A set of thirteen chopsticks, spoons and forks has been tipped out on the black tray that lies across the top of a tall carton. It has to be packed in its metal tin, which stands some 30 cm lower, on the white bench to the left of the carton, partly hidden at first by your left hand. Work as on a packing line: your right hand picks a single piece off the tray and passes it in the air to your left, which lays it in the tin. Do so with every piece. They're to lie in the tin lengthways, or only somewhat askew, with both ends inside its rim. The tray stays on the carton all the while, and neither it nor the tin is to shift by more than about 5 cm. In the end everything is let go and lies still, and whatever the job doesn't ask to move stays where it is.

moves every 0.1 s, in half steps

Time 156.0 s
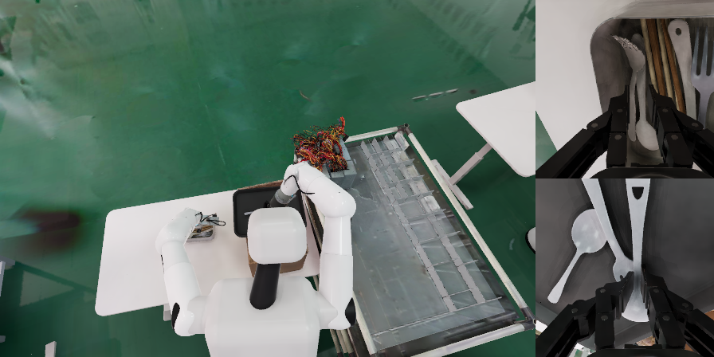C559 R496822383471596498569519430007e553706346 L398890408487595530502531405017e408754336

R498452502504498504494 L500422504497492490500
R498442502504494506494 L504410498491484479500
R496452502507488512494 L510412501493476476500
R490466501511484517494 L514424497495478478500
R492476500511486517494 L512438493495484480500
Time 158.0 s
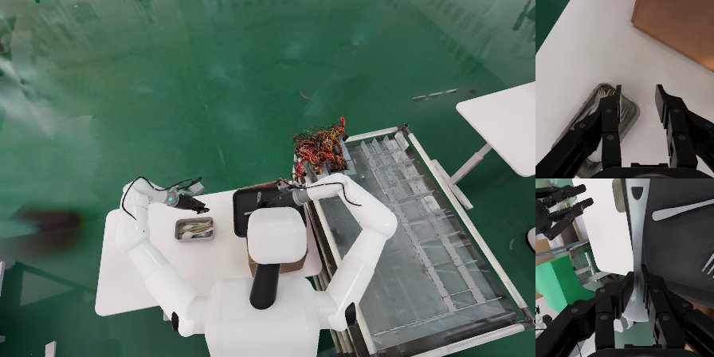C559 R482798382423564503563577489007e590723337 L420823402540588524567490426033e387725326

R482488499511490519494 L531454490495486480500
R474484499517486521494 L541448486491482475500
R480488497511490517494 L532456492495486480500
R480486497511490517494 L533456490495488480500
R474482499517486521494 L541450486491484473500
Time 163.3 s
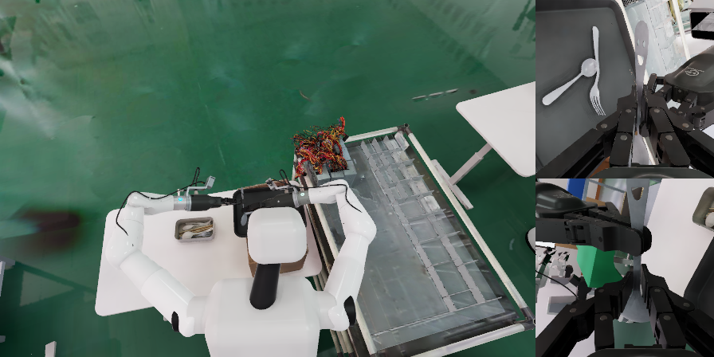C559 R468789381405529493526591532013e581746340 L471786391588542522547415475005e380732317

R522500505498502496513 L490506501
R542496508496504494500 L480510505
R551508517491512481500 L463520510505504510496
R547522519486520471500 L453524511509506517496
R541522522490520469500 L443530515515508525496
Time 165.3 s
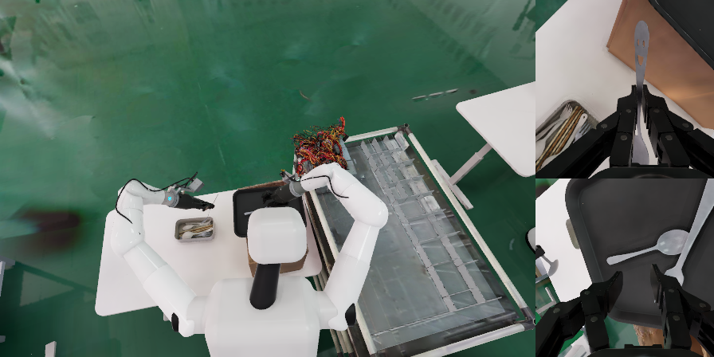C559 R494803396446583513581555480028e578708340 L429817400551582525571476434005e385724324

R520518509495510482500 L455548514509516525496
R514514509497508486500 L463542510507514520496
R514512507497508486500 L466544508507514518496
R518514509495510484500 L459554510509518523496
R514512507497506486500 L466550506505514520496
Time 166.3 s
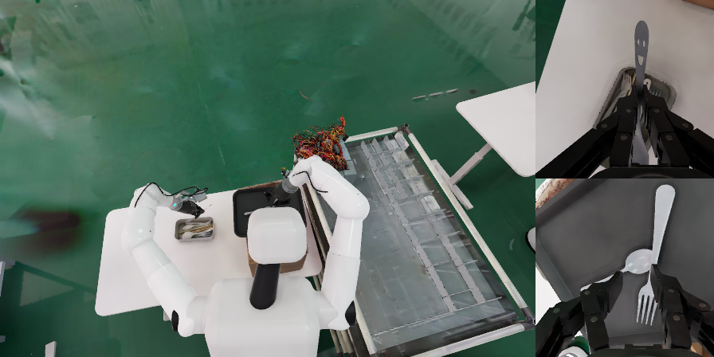C559 R501808400467593514586536463028e562702343 L411842405526593525551509414005e390730328

R514510505497506490500 L470558506503516520496
R510510503499506490500 L473556509505516520496
R510512501499504490500e481512509 L471562508507518520496
R510508505498502492500e483516509 L472562506505518518496
R508510502496504494500 L474560507507518520496
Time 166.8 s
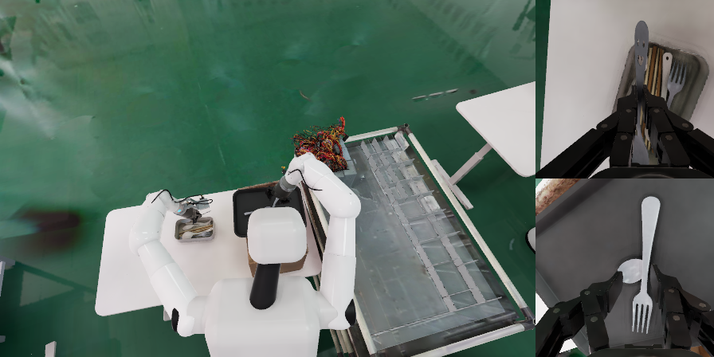C559 R503809402474596514586529458028e557703345 L404858406513596526534520408005e392736330

R508508500498504494500 L473558509509516521496
R506508498498502494500 L478554505507516518496
R506506500 L480532505505508512496
R504506500 L490526505505506510496
R506508496 L488526507505508510496
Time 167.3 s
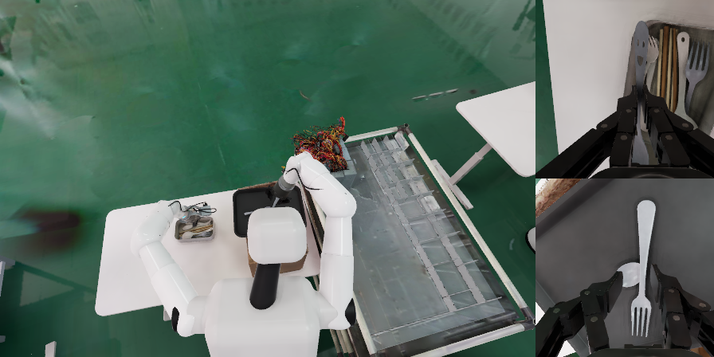C559 R503810402477596514586527457028e554704345 L400868407505595530524528407005e392739329

R506506498498502498500 L486528503503508510496
R506506498 L490520505504506508496
R504506498 L496516504504506506496
R504506496 L494514504504506506496
R504506496500500496500 L494514504502504504496
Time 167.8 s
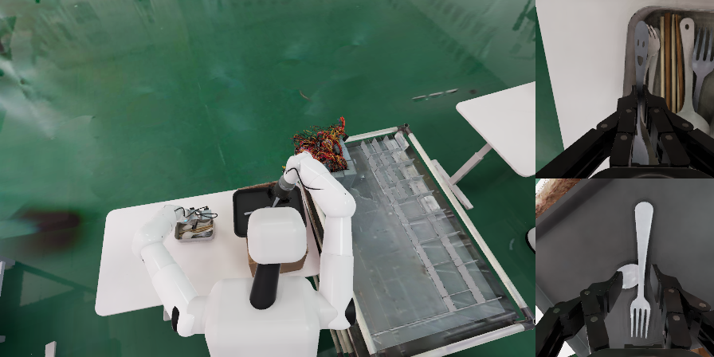C559 R504811402478597514586526455028e554704346 L397874408500594533516532407005e393742329

R504504498e498512504 L494514504502504504496
Re498514506 L496512504504504504497
R502504498 L496508504
R506506496 L496504502
R504504498 L496500504
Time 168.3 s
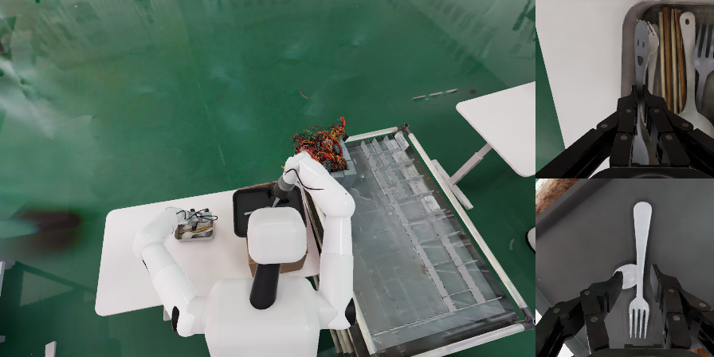C559 R504811402479597514586525455028e554705346 L397876408499594534513534407005e393743329

R502504498 L498498504
R502504500 L498498504
R502504498 L498498504
R502504498 L498498504
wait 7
R500518502 L502516500
R500538502 L502534500
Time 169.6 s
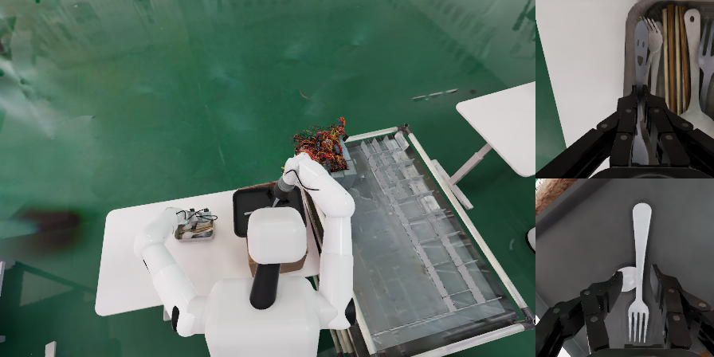C559 R504813402479597514586525456028e554707346 L396878408498594535513534407005e394745329

R502546502 L504542498
R500540504 L504538500
R498532504 L504534502
R496528502 L504532500
R496522502 L504526500
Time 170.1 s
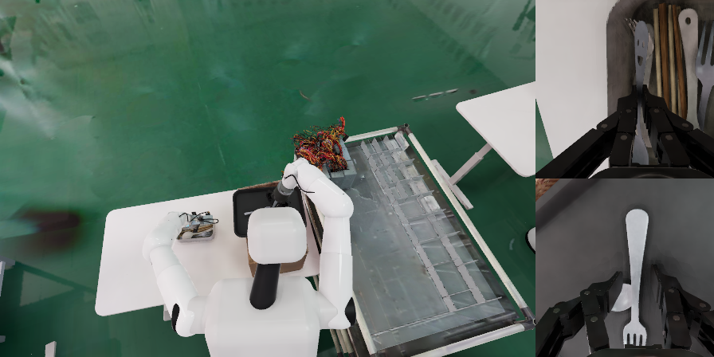C559 R504821403479597514586525455028e554711348 L396886408498594534513534407005e397753330

R496516502e494522506 L504520502
R498510502e496520504 L504516502
R498506498 L504514500
R500506496498500500472 L502508498500500502517
R500508496498500500472 L502502498500500502517
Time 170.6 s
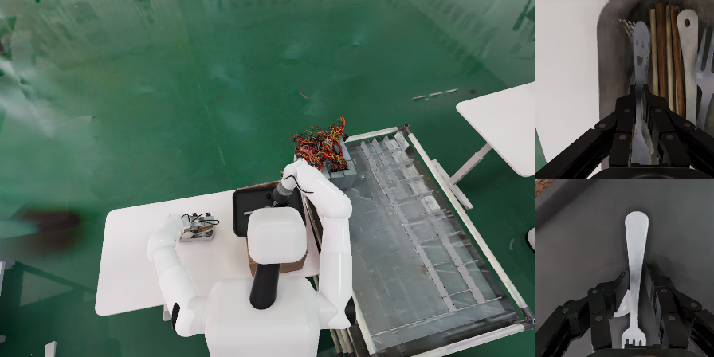C559 R503824404479597514586525455014e554714348 L396890408498594534513534407012e399756330

R498506496498500500483 L504474502500502500514
R498504496498500500490 L504450502
R498504494498500500490 L500432504496494494500
R498504494498500500490 L502428498493490486500
R498504494 L506434500493486484500
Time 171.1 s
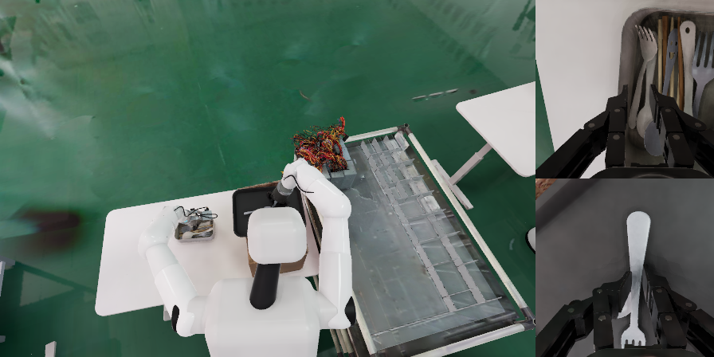C559 R503824404479597514586525455011e554714348 L398877408503595531519530407021e395746330

R500494492 L508436494493484484500
R500484492 L516434493493484482500
R500476494 L514430497495482480500
R496458498504494506490 L520418493493478478510
R490444495507488512490e557488489 L529406490491476473510
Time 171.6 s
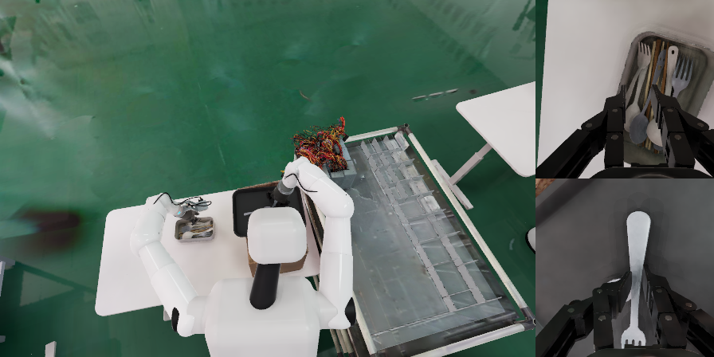C559 R503818402476596514587527458011e557712348 L403858406516595526539519410026e392738329

R486444499509486519490e573498486 L532410494495478474507
R488456499509486521490 L529426492495480478500
R488466499509488521490 L525438489495482482500
R480468497509486521490 L529438492495482480500
R474468497511484523490 L531436488495484480500
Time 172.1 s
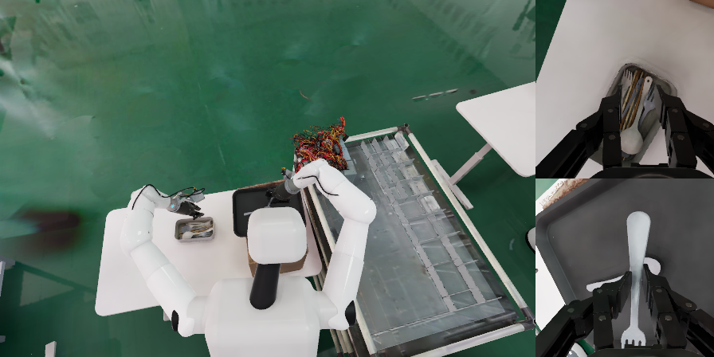C559 R498808402458589517585545474011e573714344 L410840404529592526557505418030e388730326

R474470497509488521490 L529442492495484482500
R476472497509488521490 L532444492495484480500e489492489
R470472496511484523490 L537442488493482478500e489494487
R474476497509488521490 L529452488493486482500
R472478496509488521490 L533452486493488480500
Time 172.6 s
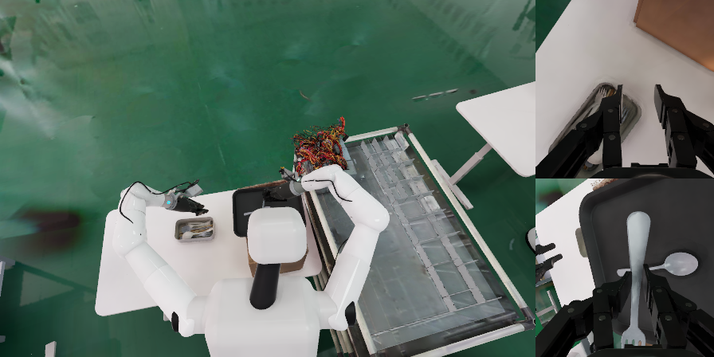C559 R491801401440578519578562490011e583721340 L419826401542587526568489427030e385727323

R466474496511484523490 L541446486491484475500
R472478496509490519490 L535452490493486480500
R472478498509490521490 L537454490493488480500
R464474494513484523490 L543450484491486475500
R474482499509490519490 L535458488493488480500
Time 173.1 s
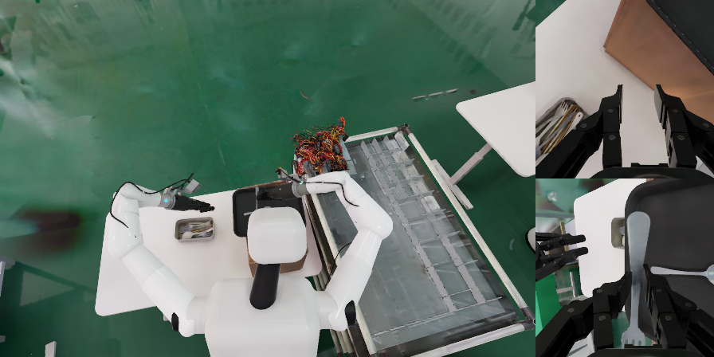C559 R483796400425564517566575508011e588730338 L429814398556579526572470438030e383726321

R470480498511490521490 L537460488491490479500
R462476498513488525490 L547454485487488475500
R472482496509492519490 L539462488491490479500
R468482496509490519490 L537464484491492479500
R458474498515486525490 L545458482487490475500
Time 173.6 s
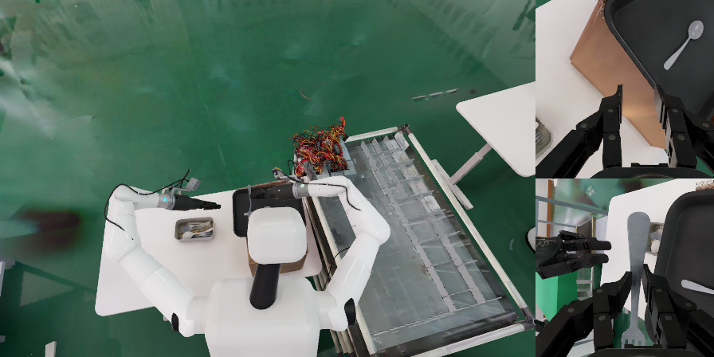C559 R475791399413548515550583524011e588741337 L440803395568569525570450449030e381727319

R464484494509490521490 L539466486489492479500
R466484490507490518490 L539468486489492479500
R462476492513488521490 L547460481485492475500
R466484492507490516490 L539466484489496479500
R482494493500496508490 L537470486489496481500
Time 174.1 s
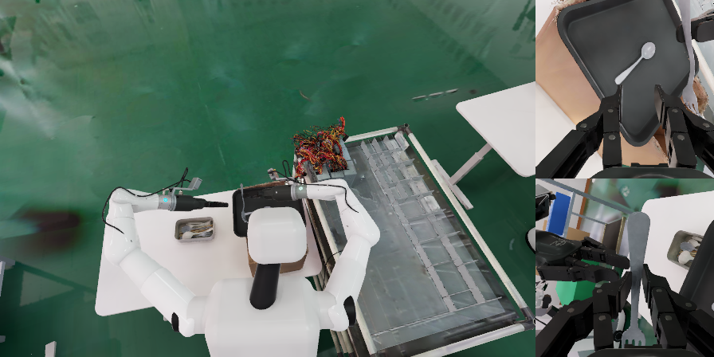C559 R468788398406534511535587535011e583750338 L450794391578557524562433459030e380729318

R492494498 L539470486487494481500
R496494498 L537470486489496481500
R498494500 L525480491493498486500
R498494500 L521486491493498490500
R500496502 L520486493494498492500e494494494
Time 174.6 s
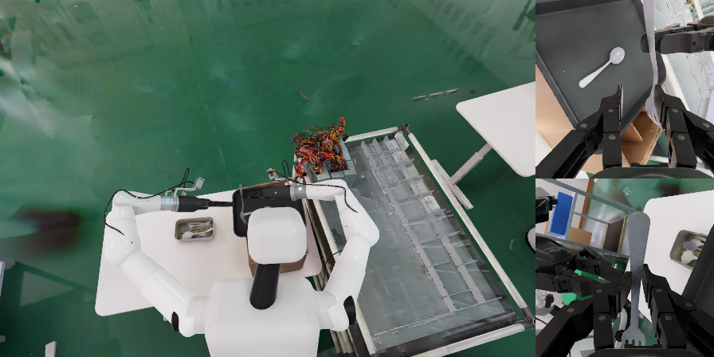C559 R467787398406533511535587535011e583750338 L458788389585548522553422467030e379731317

R500496502 L516488495496498494500
L510490497496496494500
R498496498 L510490497496498494500
R498496498 L510492497496498494500
L514492495496498496500
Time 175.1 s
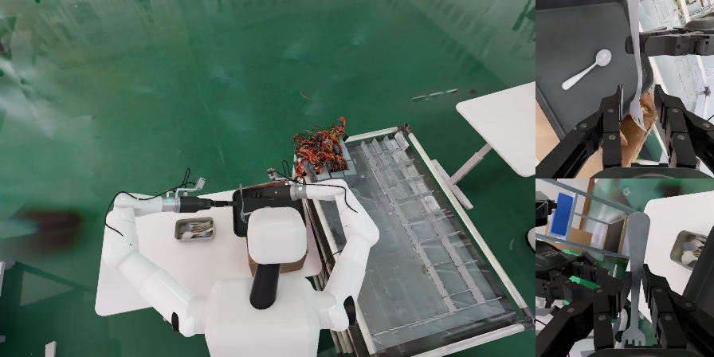C559 R467787398406533511534587535011e583750338 L461786388587544522549418470030e378731316

L510494495496498496500
L502496500
hold
hold
L502500498
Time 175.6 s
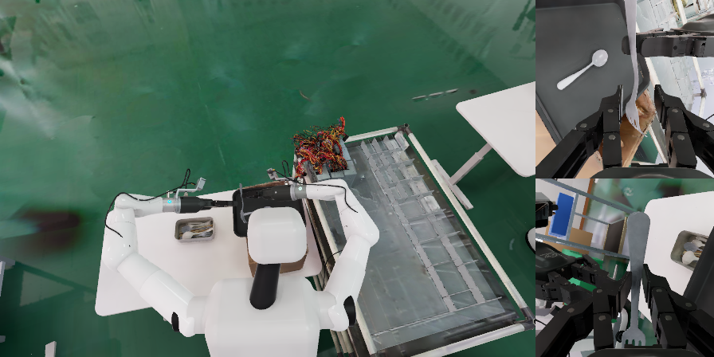C559 R467787398406533511534587535011e583750338 L461785388587543522548417471030e378731315

L502500498
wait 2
L520510503496500500500
L538520508494500500500
L542522508
L534520508496500500500
L524514505
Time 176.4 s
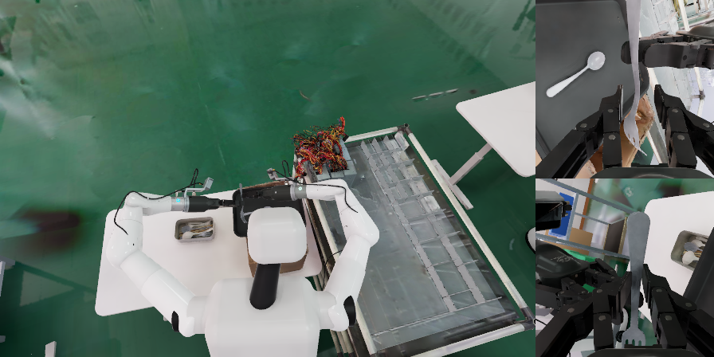C559 R467787398406533511534587535011e583750338 L469789389587544521548416474030e380732317

L520512503
L510506503500500500470
L502504500500500500470
L500502500500500500482
L500502500500500500494
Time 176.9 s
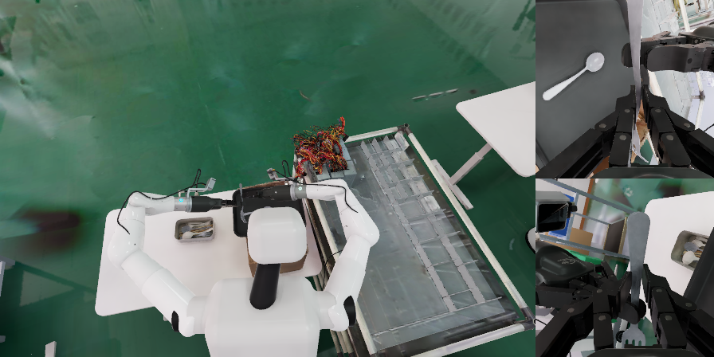C559 R467787398406533511534587535011e583750338 L471790390588544521548416474007e380733318

L500502500500500500494
L500502498500500500494
R500500500500500500516
R500500500500500500516
R516498499502498498513 L488500501
R534496496504496496500 L476500505
R534502500513492489500 L459502510506502508494
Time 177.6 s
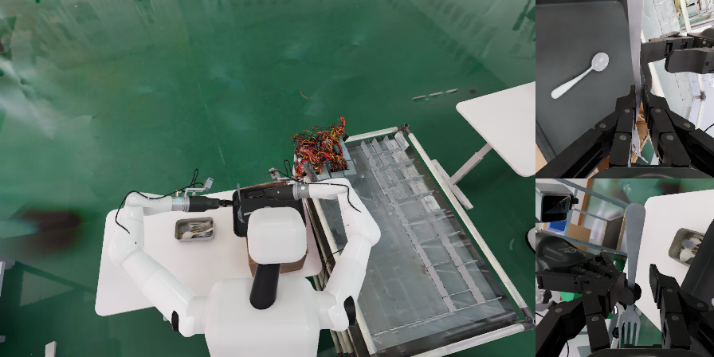C559 R471786397407534509535585538026e583748338 L467791391587545521549417474007e381733318

R526512499521484481500 L447502511509504515494
R516518499523482479500 L435502516515504521494
R510518497521484481500 L431504514517504525494
R506516496517488485500 L445502513513502521494
R508518498517488485495 L443502515515502521494
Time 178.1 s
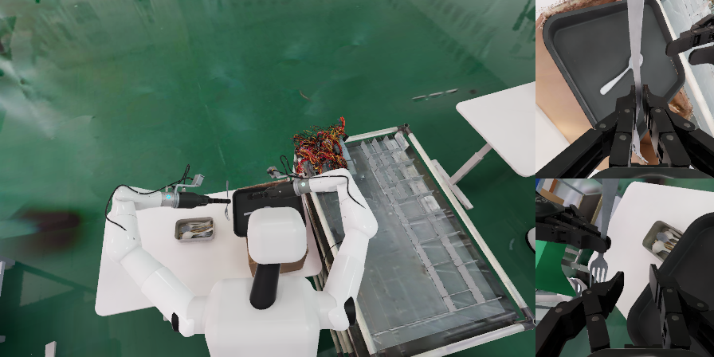C559 R474789397412547505541570558025e579740342 L452791394579557525562431462007e381726319

R512520499519484481495 L433506514517504525494
R508516498515488485500 L441502515513502521494
R506514498515488485500 L441504513513504523494
R512522499519484481500 L433506514517506527494
R508514500515488485500 L445502513513504521494
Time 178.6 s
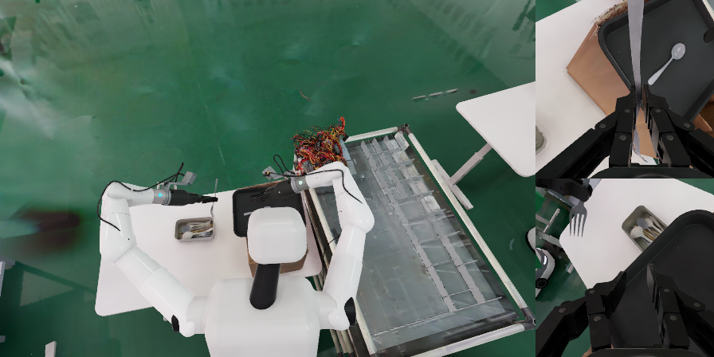C559 R477793397419558502541554573021e575734345 L437793398567568530572451451007e380720317

R506516498515486487500 L445506513513504521494
R510520499519482483500 L433510514515508527494
R508516498515488485500e492476504 L443508513511506521494
R508516498515486485500e492474504 L449512513511506521494
R512518501519484483500 L439518513513510527494
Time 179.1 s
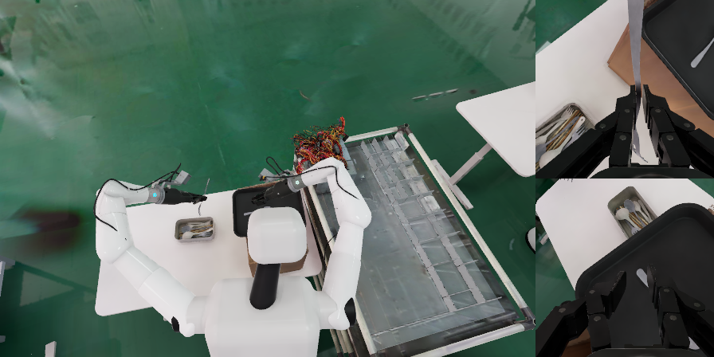C559 R479797396427568501536537586021e571728346 L423796401554577534576472441007e380716316

R506512500513488487500 L445512513511506521494
R506514500515486487500 L447520511509508521494
R510520501517482483500 L441530513509512527494e506488504
R508516500515484485500 L449526513507508522494
R508516498513486485500 L457526514507510520494
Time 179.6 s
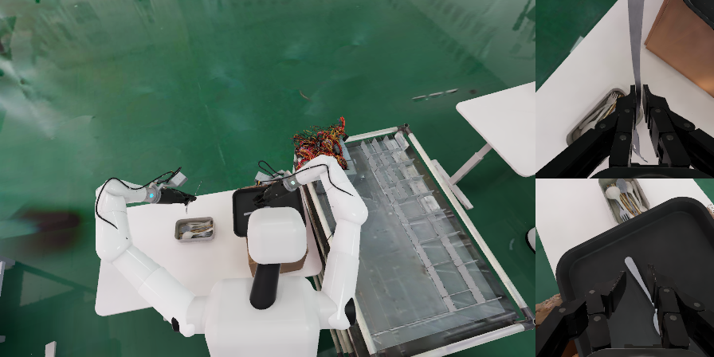C559 R481800396436577502528521594021e567724347 L409802404541584536574493433007e381715316

R510518499515482483500 L447538513509514525494
R508514500515484485500 L451538509505512520494
R508516500513484485500 L460544508503512518494
R510518501515482485500 L460554508503514522494
R508516500513484485500e488476499 L462554506503514522494
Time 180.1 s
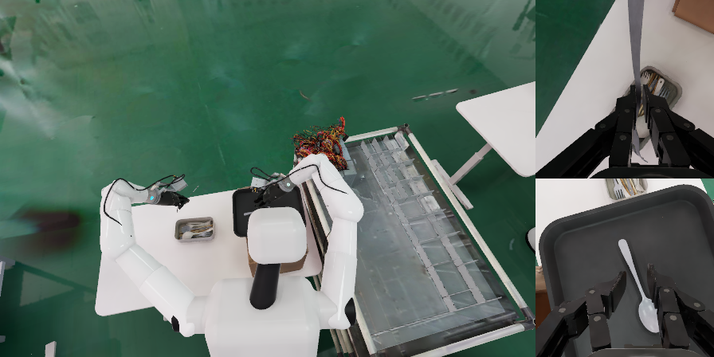C559 R483804396446584503514506599021e563720348 L398813406529589536565510424007e382717319

R508514500513484485500e488474499 L468556506503516520494
R506512502515484487500 L472564506503518518494
R506514500515484487500 L474568505501518518494
R512514503513486487500 L478566505501518518494
R510512505513486487500 L486568505501518518494
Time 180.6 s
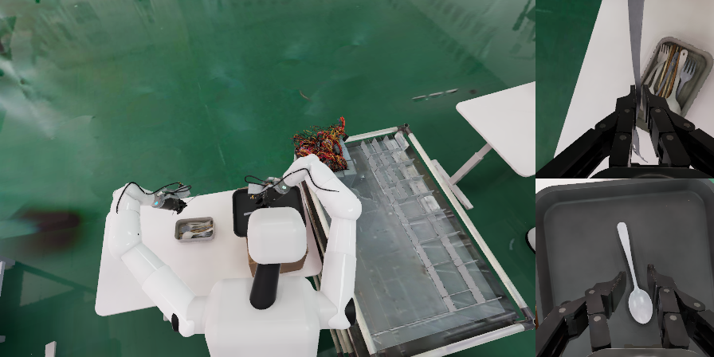C559 R485807395456590506501494600021e561716348 L392829408520592534549521415007e384723322

R508512502513486487500 L488572501501518516494
R504510502509490490500 L492548500499512510495
R504508504506492492500 L494548500499512510494
R506508504508492492500 L498558506501516514494
R506510502511490491500 L498574498501518514494
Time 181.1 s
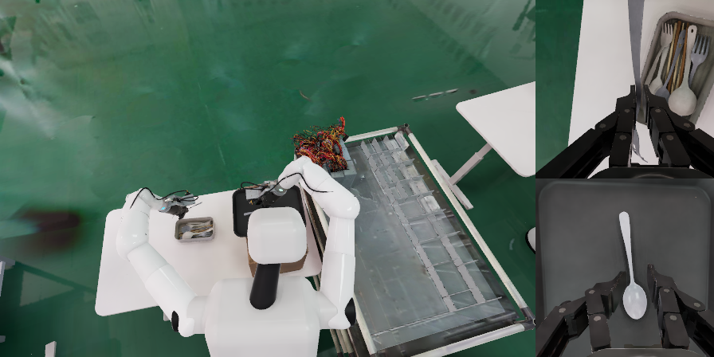C559 R485809395463592509491487599021e559714348 L390845408513594532533526409007e386730324

R506508502506492492500 L498550500501514510494
R506506504504494494500 L496550500501512510494
R506506504506494494500 L500560504503516514495
R508508502506494492500 L502570496503516514494
R506506504506496494500 L500550500503512510495
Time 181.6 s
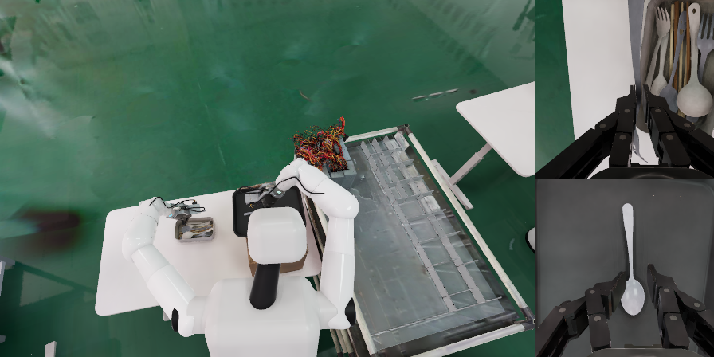C559 R486810395467594511484483597021e558713348 L390860408508594533519531407007e387737325

R504504504504496496500 L496540502503510510495
R504502502504496496500 L498536502505510510494
R506502504 L502534498504508508495
R502504504 L496526500504506508495
R504504504502498498500 L496520502504504506495
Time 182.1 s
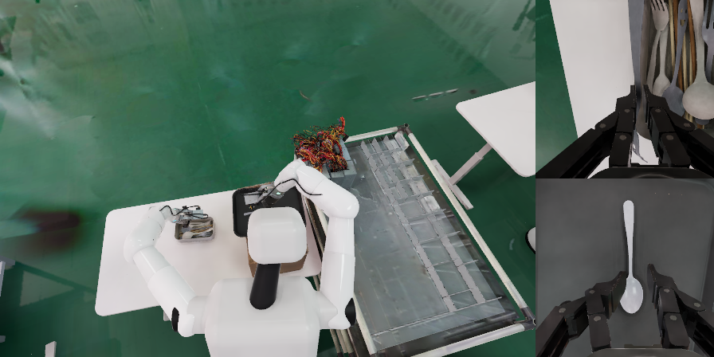C559 R487810395468594513482481596021e558712347 L389868408503593536510536407007e387740325

R502504504 L502518500502504504495
R502504502 L498516500502504504495
R502502504 L500514500502504504495e498514496
R504504504502498498500 L500514500502504504495
R504504502 L498514500502504504495
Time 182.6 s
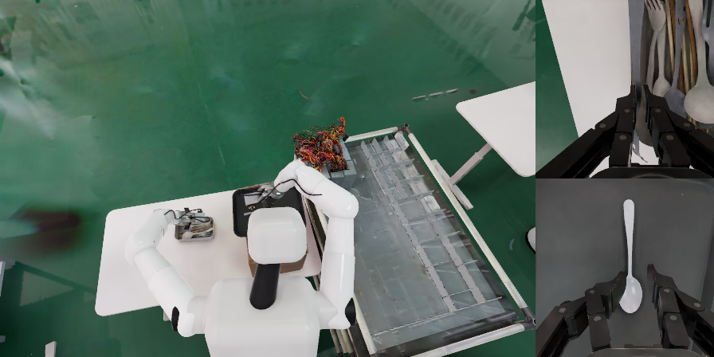C559 R487810395469594513480480596021e558712348 L390872408501593537506537407007e387743324

R502502502 L498508500
R504502504
R504502504
R504502504
R504502504
R504502504
R504502504
hold
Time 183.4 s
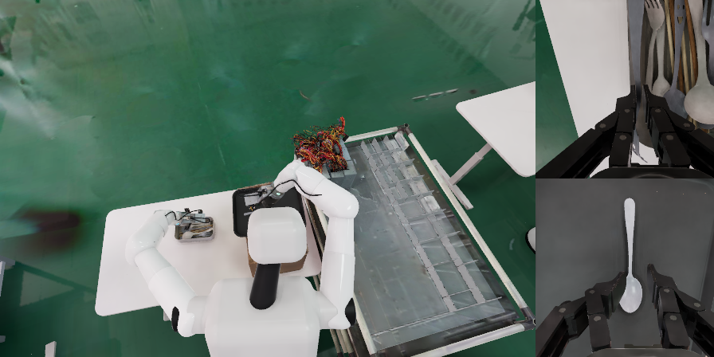C559 R487811396469594513480480596021e558713348 L389873408501593538505538407007e387744324

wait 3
R496518502 L498516502
R494538502 L498532502
R492546498 L502542498
R490542497 L506538498
R488532499 L504534500
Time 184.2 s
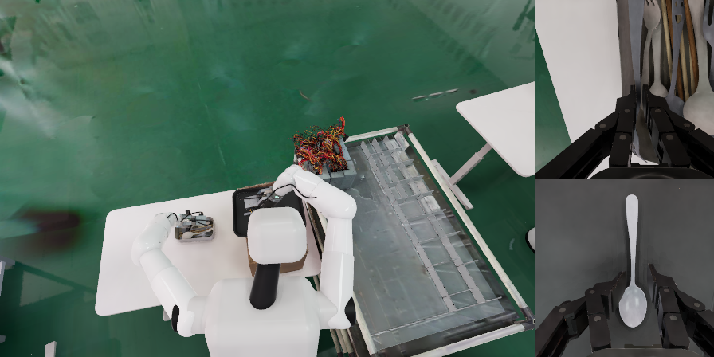C559 R486819396469594513480480596021e558717349 L389880408501593538504538407007e390750325

R488528499 L504530500
R490522501 L504526500
R494518502 L504522500
R496510502 L502518498
R496506500 L502514496
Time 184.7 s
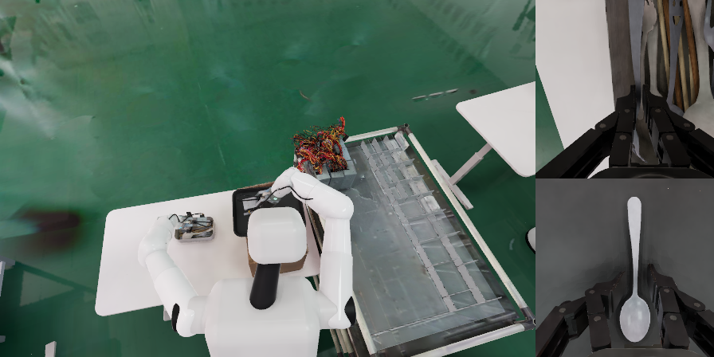C559 R484823397469594514480480596021e556720349 L389886409501593538504538408007e393755325

R498506498500498498479 L502508498500500500514
R498506496500498498479 L504504498500500500513
R500504498500500500489 L502502498500500500511
hold
R502504498
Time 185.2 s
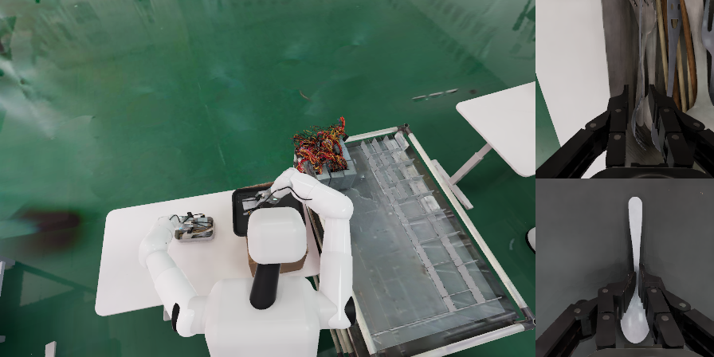C559 R484823397469594514480479596003e556720349 L390886408501592538504538408019e393755325

R500504498
R500504498
R504490496 L500478500
R506476496 L502454500
R504464496496504504497 L502434502496492492500
R500460496492510508497 L504430498493486486500
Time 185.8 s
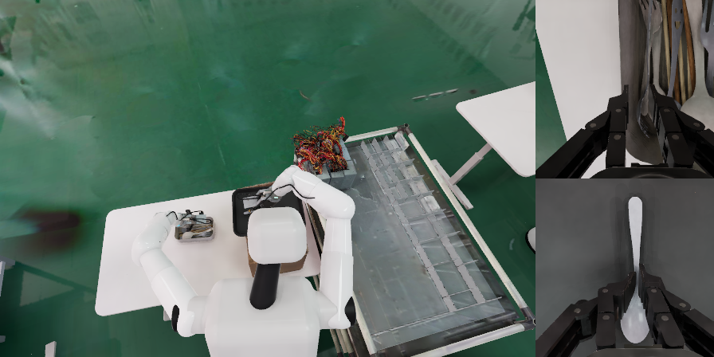C559 R485819396468594512482481597003e557718349 L390877408503593536509536407019e390748325

R502472498492508508497 L506450500493488488500
R498478498489512511497e506510500 L512450499493484486500
R496480496483518515497 L522440493491478479500
R500488496485514511497 L518446503495484484500
R496486494485516513497 L516450499495482486516
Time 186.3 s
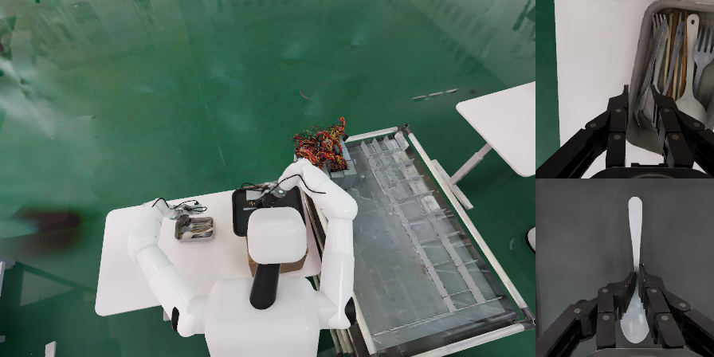C559 R485814396460591507495490599003e559719349 L393863407510594531528527408021e389741326

R492480492483518517497 L529442492493478482516
R496484498487514513497 L522448499497484484510
R496486496485516513497 L522452495495484484500
R490482491481520517497 L531444492493478480500
R496486496487516513497 L528452500497484484500
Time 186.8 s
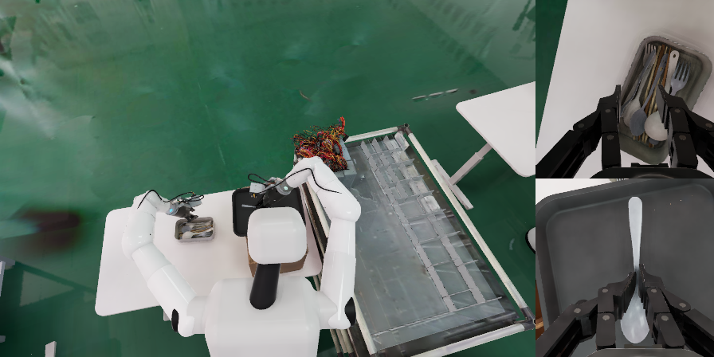C559 R483810395449586502511504599003e562722348 L400850406520594529547517414034e388734326

R494484496487514513497 L528456496495484484500
R490480495483518517497 L537448490493478478500
R492484496487514513497 L530456500497484484500
R492486496485514513497 L528458496495484484500
R488480493481520519497 L541450490493480478500
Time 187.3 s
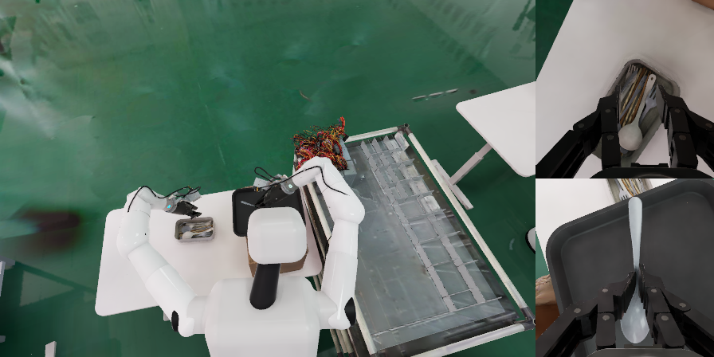C559 R481806394439579499524519595003e566725348 L407839404530591529563504423034e386730325

R492486496487514513497e518504495 L530460498497486484500
R494486498487514513497e516504495 L530462494495486482500
R488478497481520517497 L543452490491480475500
R494486502487514511497 L528462498495486484500
R492486500487512513497 L530464496495486484500
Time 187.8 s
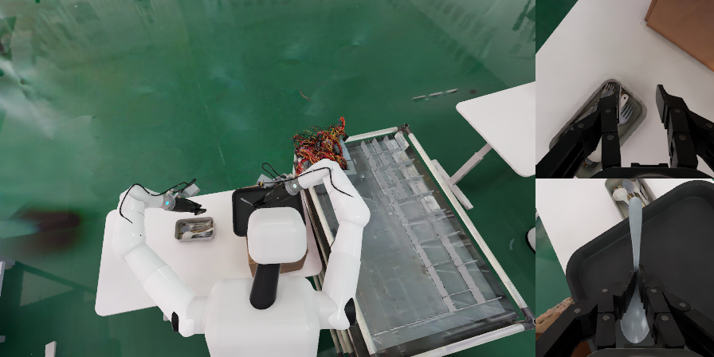C559 R480803393430572499533534588003e571728346 L415829403540587529573489433034e384727322

R486478495479518519497 L540454492491480475500
R488478495475522521497 L550442493490478469500e491504489
R488478495475520521497 L548444493490478469500
R486478495477520523497 L547450489490480471500
R486478495475520521497 L547452489488480471500
